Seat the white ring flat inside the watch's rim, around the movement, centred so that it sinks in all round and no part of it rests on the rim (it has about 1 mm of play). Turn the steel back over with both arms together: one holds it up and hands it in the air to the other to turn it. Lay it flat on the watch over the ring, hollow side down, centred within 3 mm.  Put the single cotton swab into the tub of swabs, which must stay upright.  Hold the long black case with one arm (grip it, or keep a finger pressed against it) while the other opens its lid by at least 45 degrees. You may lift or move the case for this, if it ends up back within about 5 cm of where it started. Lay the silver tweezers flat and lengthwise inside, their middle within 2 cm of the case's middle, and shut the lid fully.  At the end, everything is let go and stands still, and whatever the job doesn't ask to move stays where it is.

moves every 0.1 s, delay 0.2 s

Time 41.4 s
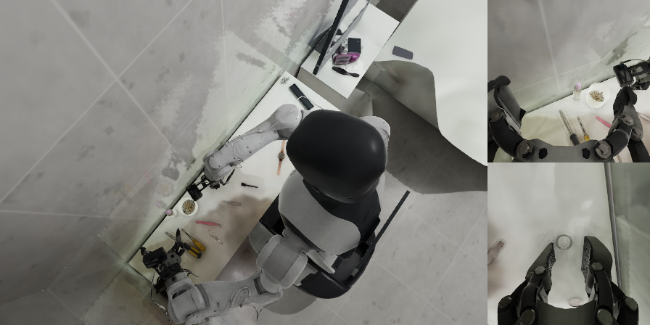C577 R458844302478596485441499581036e538768349 L420776247454528584588504547120e516801201

R499503500
R500504499
R501504498
R501504498
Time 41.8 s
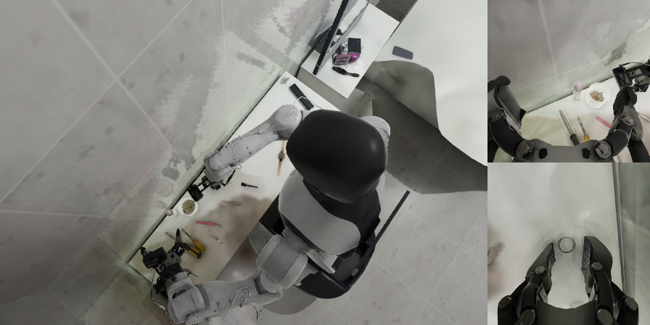C577 R458845302478596485441499581036e538768348 L420776247454528584588504547120e516801201

R502505498
R502506498
R502506497
R503507497
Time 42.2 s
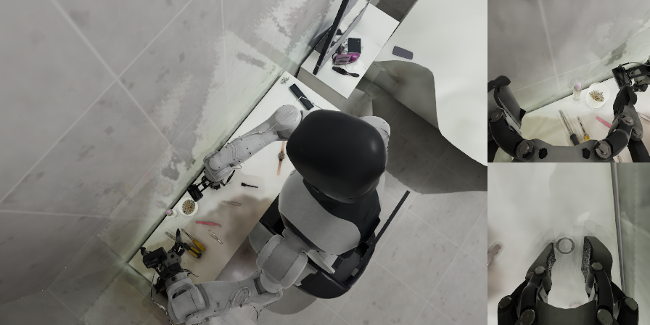C577 R458845302478596485441499581036e538768348 L420776247454528584588504547120e516801201

R503506496
R504506496
R500500500500500500500
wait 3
R504490498
R507479496499500498500
R503483497
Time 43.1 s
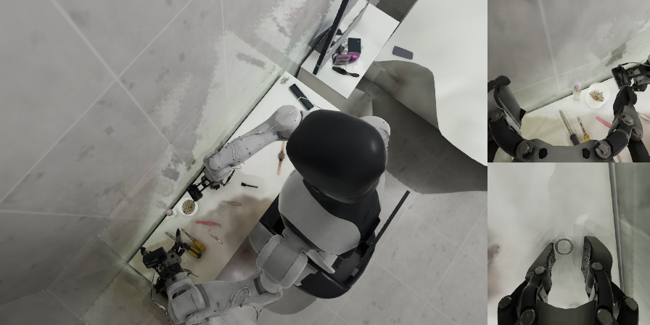C577 R458845302478596486441498581036e538768348 L420776247454528584588504547120e516801201

R499493499
R500499501
hold
hold
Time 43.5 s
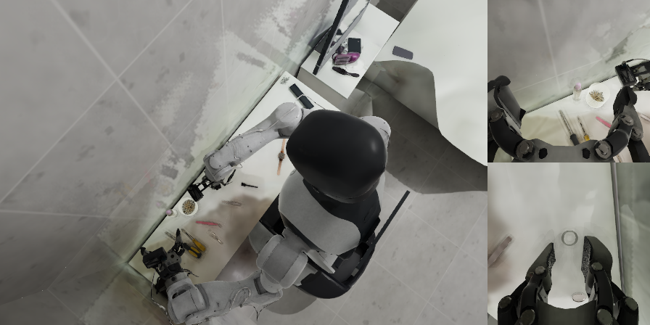C577 R459841301479597485441500581036e538767350 L420776247454528584588504547120e516801201

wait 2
R499503499
R498506499
R498508499
R500509498
R501508497
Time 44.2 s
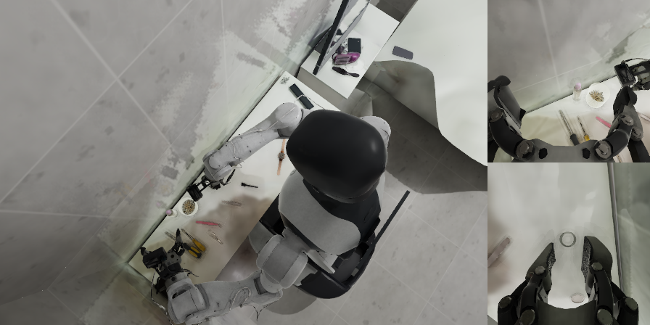C577 R458841302478596485441499581036e538767349 L420776247454528584588504547120e516801201

R503509496
R503511496
R504510497
R504507497
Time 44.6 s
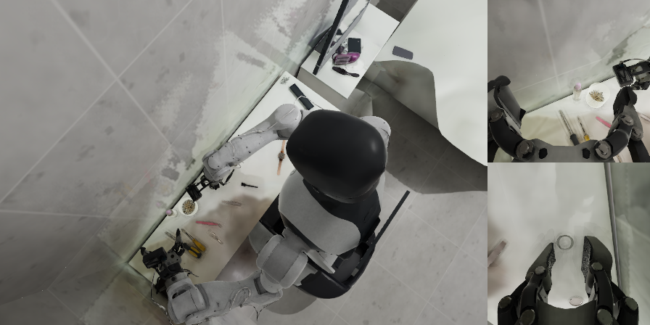C577 R457843302478596485441499581036e538767348 L420776247454528584588504547120e516801201

R503506497
R503506497
R503505497
R502503497
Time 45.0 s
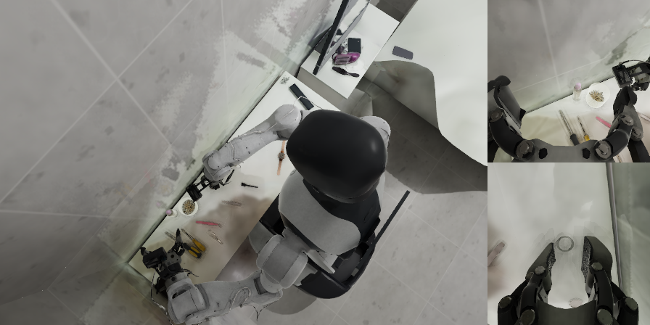C577 R457844302478597485441499581036e538768348 L420776247454528584588504547120e516801201

R501502498
R501501499
hold
hold
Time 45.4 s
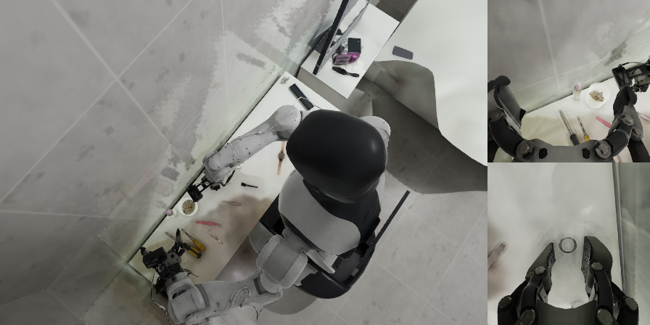C577 R458844301479597485441500581036e538768348 L420776247454528584588504547120e516801201

R501501500500499501500
R501502500
R501503501
R500502500
R500502501
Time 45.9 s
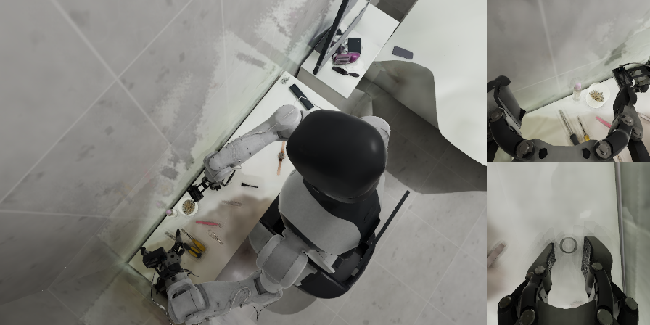C577 R458845301478596485440499580036e538768348 L420776247454528584588504547120e516801201

R500502501
R500502500
R500502500
R499502500
